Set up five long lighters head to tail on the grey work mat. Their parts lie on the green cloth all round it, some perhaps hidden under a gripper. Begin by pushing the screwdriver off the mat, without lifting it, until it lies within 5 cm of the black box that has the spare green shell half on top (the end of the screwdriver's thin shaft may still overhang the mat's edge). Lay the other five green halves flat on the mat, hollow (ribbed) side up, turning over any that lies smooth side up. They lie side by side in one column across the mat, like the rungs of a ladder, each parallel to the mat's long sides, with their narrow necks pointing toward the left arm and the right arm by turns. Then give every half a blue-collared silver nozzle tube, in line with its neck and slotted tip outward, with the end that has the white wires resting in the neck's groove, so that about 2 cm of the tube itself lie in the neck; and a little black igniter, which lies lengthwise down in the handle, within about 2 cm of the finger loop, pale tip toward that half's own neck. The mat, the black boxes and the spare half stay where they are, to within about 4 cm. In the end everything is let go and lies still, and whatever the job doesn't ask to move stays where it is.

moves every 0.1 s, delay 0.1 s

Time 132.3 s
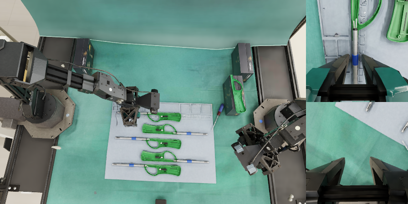C570 R574698273475596490454497589040 L486727317519598503499504400019

L500463498
L481456488500505497500
L463453478500510496500
L445459466499514496521
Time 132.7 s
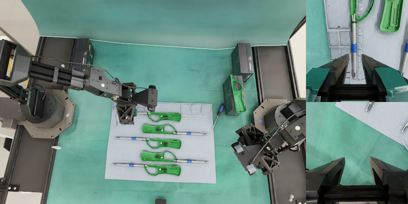C570 R574698273475596490454497589040 L483715315521598503496503400019

L436466461499516497521
L437476463500514498511
L439484466500513499500
L451492474500509500500
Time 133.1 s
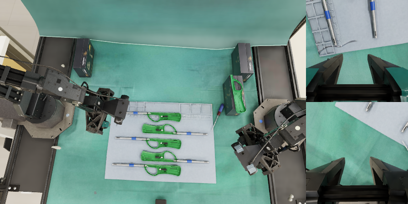C570 R574698273475596490454497589040 L462702303526597497479503402040

L462498481500506500500
L474502489
L480504492
L488505496
